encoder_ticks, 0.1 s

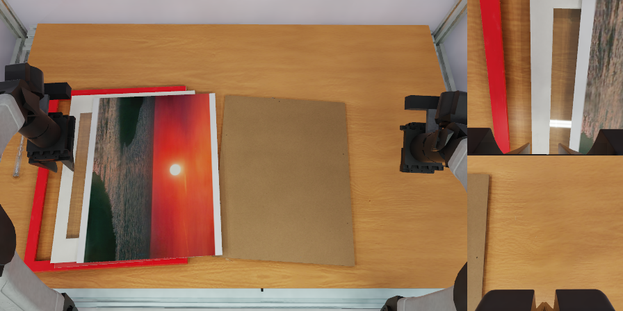R joints -14 95 63 -36 -5 -11, 328 -381 65, 40 -1 -92, -4 -100 0, 0. L joints 10 109 82 -58 1 6, 327 364 63, 10 0 -100, 6 -100 0, 35. Camera 18 5 843, 40 -1 -92, 0 -100 2
1891,3123,2770,1638,1994,1927,0,2157,3289,2984,1393,2054,2115,35

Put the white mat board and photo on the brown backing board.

1891,3123,2770,1638,1994,1927,0,2161,3296,2961,1419,2053,2118,34
